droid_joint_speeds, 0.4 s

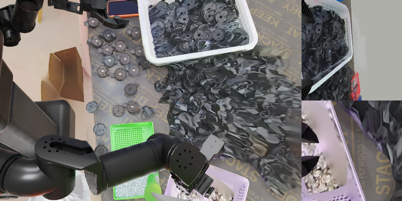R joints -101 -21 129 -47 -65 51 36, 649 -339 46, 24 -14 -96, 72 -64 27, 24. L joints 1 8 9 -157 16 77 -3, 475 228 209, 95 -14 -26, -14 -99 0, 94. Camera 482 -417 1071, 3 35 -93, 100 -7 0

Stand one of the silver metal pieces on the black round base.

[0.05, -0.03, -0.17, -0.01, 0.18, 0.07, 0.04, 0.76, 0.00, 0.00, 0.00, 0.00, 0.00, 0.00, 0.00, 0.00]
